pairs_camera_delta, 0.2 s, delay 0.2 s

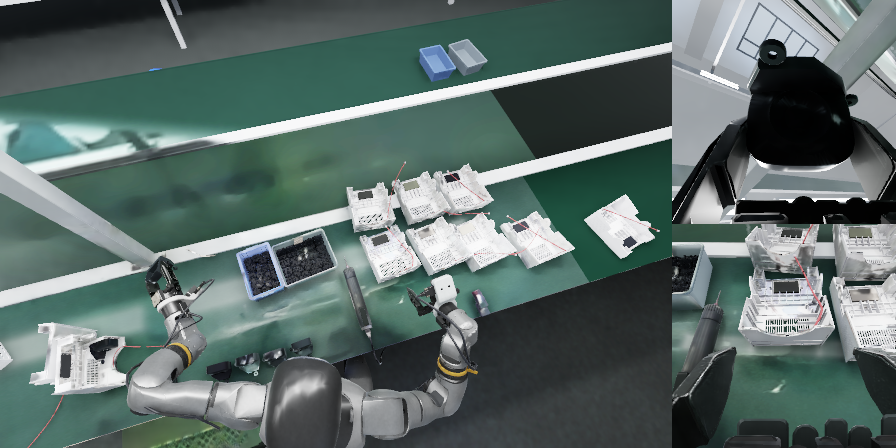R 239 169 874, -30 -41 86, 94 -29 19, 82. L -463 124 822, -56 -76 33, -70 64 32, 58. Camera 1031, 2 -42 -91

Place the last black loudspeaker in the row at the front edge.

R: position x=+0 y=+0 z=+0 | L: position x=+29 y=+33 z=+16 rotation rx=-10.6 ry=-5.4 rz=+15.9 grip=-40
